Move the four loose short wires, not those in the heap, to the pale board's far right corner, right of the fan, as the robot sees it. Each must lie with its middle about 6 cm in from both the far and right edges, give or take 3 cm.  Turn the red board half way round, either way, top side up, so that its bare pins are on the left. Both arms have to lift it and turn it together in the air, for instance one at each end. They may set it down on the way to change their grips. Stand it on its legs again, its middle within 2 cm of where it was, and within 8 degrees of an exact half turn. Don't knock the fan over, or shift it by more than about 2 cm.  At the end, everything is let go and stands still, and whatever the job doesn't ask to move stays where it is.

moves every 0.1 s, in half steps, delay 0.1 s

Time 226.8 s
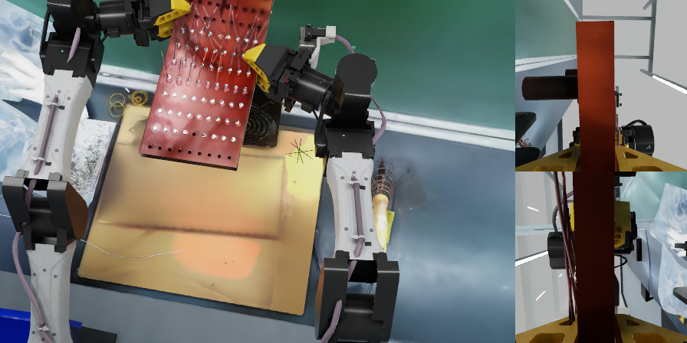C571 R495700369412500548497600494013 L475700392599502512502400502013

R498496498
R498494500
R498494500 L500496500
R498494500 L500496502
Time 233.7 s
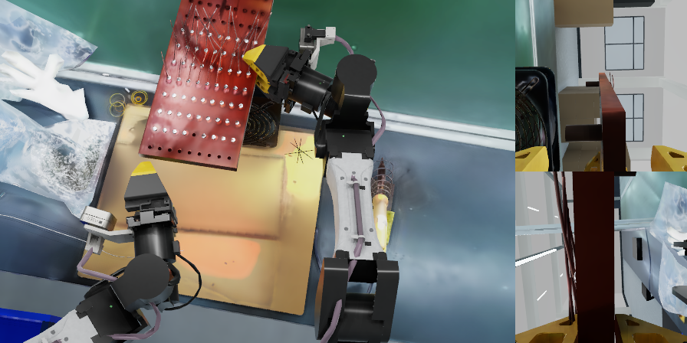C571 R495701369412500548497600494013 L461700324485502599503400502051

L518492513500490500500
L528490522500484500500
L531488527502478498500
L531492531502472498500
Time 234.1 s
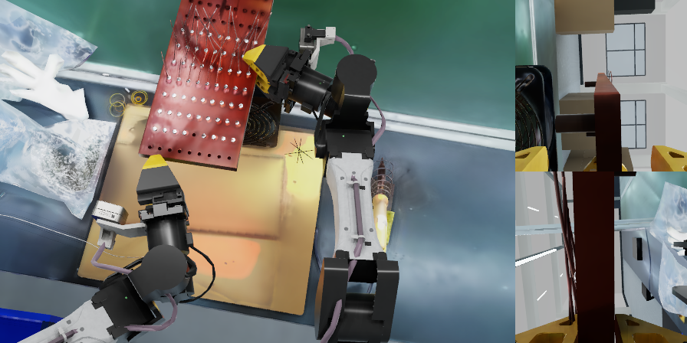C571 R495701369412500548497600494013 L465699327480502598504400503051

L529498532502470498500
L513500518502476498482
L499500506501486496482
L491496497501492496492
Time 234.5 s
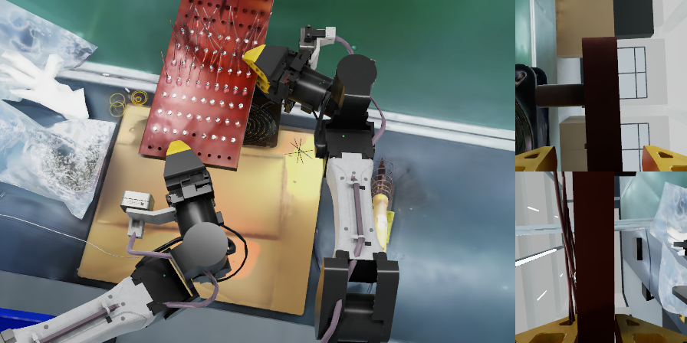C571 R495701369412500548497600494013 L471699332469502595505400503038

L494496499501496496500
L496498499
hold
L498500500502500498466
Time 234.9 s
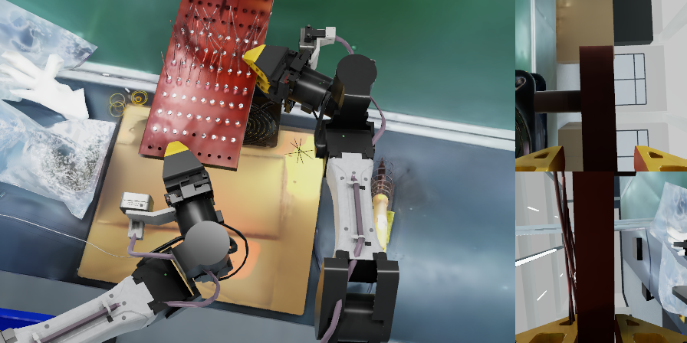C571 R495701369412500548497600494013 L470698332466502594504400503034

L498500500502500498466
L500500500500500500487
L500502500500500502487
L500500500500500500487
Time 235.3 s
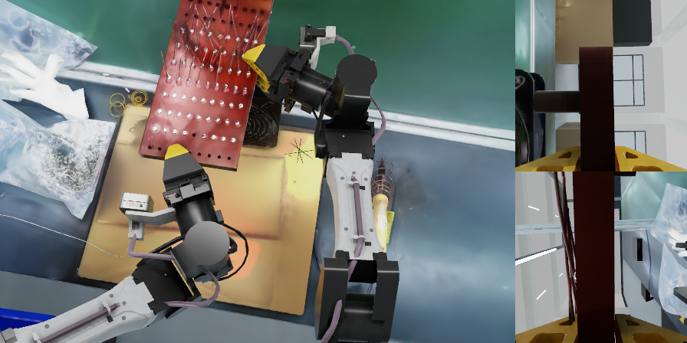C571 R495700369412500548497600495013 L470698332466501594502400502013

R493498483498508500507 L480498491500508502490
R487496468498516500500 L463494482500516500490
R475488447498526500500 L443488471500526502490
R465482437498532500500 L427480465500532502490
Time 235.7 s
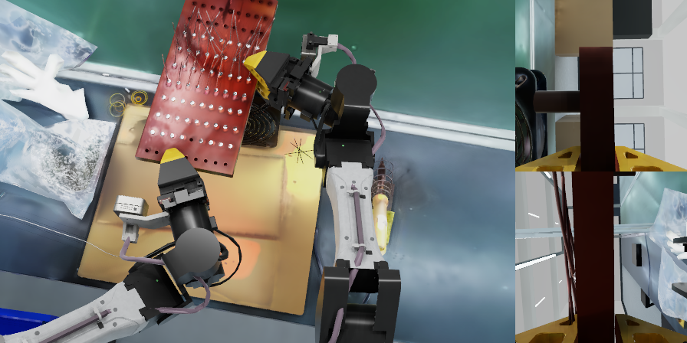C571 R495700365415500553497600495014 L468698329471502596502400502013

R469488448498530500500 L435484474500530502490
R471494448498530500500 L440490477501532504490
R473502444496532501500 L440496477499534504490
R473506446496530501500 L444498477499532504490
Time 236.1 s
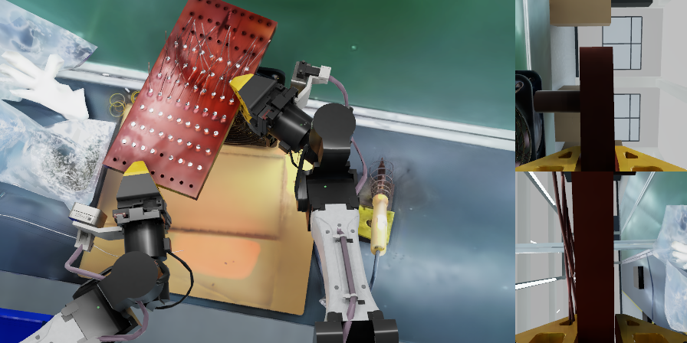C571 R490696354425501566497600496014 L457695323488502599501400502013

R472504442498532502500 L445496474501532504490
R474506437498534502500 L447500472501532504490
R476510449498528500500 L458502477501526504490
R477508449500528500500 L462504476503526504490
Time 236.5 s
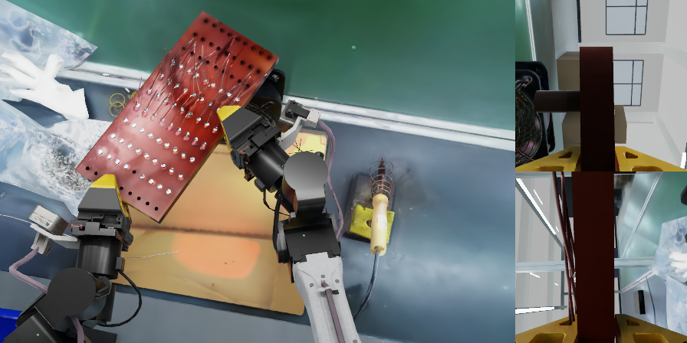C571 R485695343437502578497600496013 L448694318506503600501400503013

R481514444500530500500 L462506476503528504490
R480524438498532500500 L461516474501530504490
R482522440500530500500 L468516475503530504490
R487526445500528500500 L474516478504530501490
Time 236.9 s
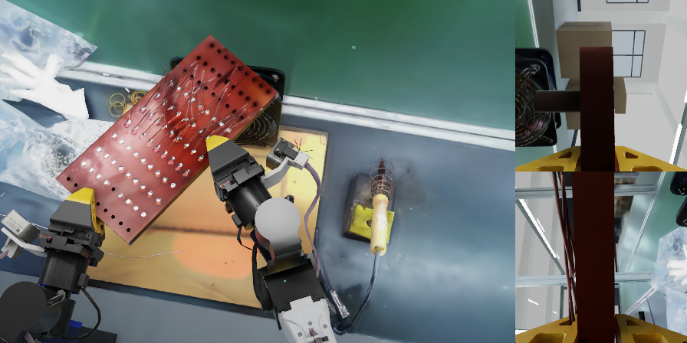C571 R482696332450502586497600496013 L441695313521503598501400503013

R490532449500524498500 L478520479504528501490
R492540451500520498500 L483528483502528502490
R494546452500518498500 L487534484504528501490
R497560454500518498500 L492546489504530501490
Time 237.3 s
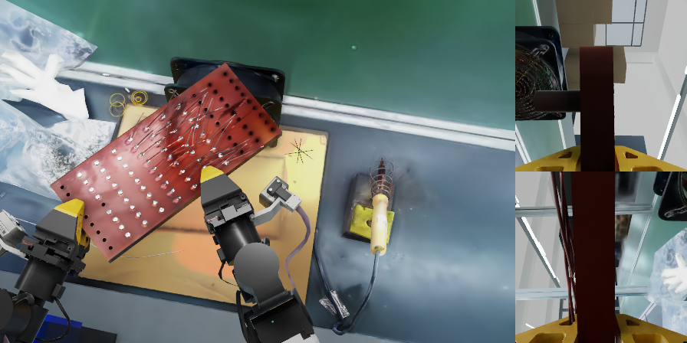C571 R481700321460502592497600497013 L438699310537503593501400503013

R499568454500518498500 L495556493504532501490
R502580461498518498500 L500568502502534502490
R505590467495520497500 L504578512500536502490
R503572483495516497500 L504558510498524500490
